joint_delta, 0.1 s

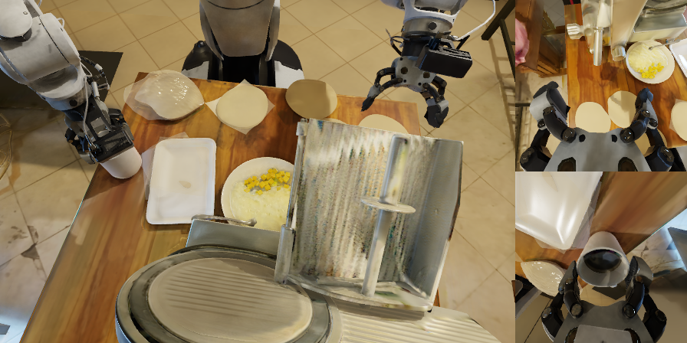R joints -10 -38 2 -90 -12 5 69, 461 -249 85, 14 11 -98, 57 -82 0, 90. L joints 87 -76 -111 -117 58 -25 -64, 462 338 189, 79 -22 -57, -27 -96 0, 120. Camera 813 73 664, -45 0 -89, 0 100 0

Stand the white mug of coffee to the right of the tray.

R496498497505497498495470
